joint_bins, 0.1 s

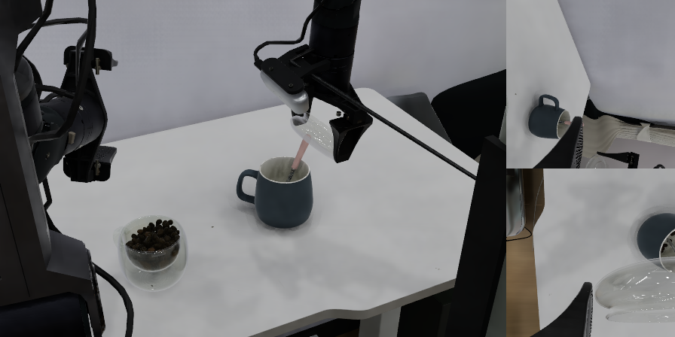R joints 34 101 -60 -4 47 -56, 275 -117 204, 9 1 -100, 99 8 9, 91. L joints -7 86 -17 35 -50 -103, 320 159 286, 77 -56 -30, 24 -18 95, 99. Camera -435 326 669, 76 -37 -53, -43 -90 0

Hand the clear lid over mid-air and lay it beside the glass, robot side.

125 127 127 141 128 119 127 125 125 131 131 127 125 254
